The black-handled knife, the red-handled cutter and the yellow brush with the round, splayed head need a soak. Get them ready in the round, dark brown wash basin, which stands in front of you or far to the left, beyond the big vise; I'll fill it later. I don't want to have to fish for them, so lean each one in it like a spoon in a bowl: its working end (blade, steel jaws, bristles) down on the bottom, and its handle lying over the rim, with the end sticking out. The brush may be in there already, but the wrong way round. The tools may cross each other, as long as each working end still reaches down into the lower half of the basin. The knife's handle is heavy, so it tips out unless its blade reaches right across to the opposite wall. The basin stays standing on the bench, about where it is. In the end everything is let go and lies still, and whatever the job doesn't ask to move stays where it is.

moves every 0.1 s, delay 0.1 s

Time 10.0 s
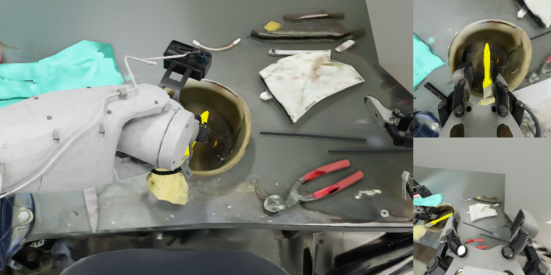C568 R583656334473525593596498528121e614695221 L509703334523588541593493464040e430615276

L505503501
L505503501e508498500
L505503500e508497500
L503502502500500500500
L504502502
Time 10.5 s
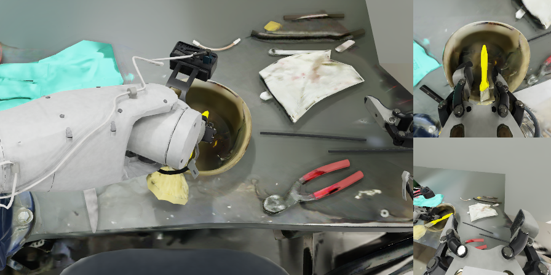C568 R583656334473525593596498528121e614695221 L512705335523588541593492464040e433615277

L504503502499500500500
L504504500
L504504501
L504504501499500501500
L504503501
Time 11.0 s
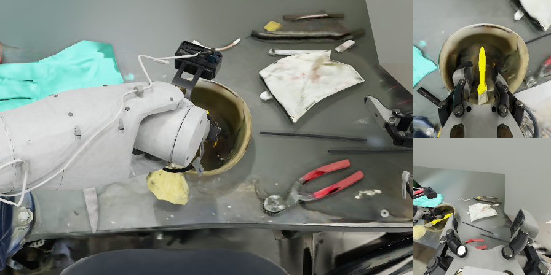C568 R583656334473525593596498528121e614695221 L514706336523589540593492464040e435616277

L503502501
hold
hold
hold
L501506500
L502512501
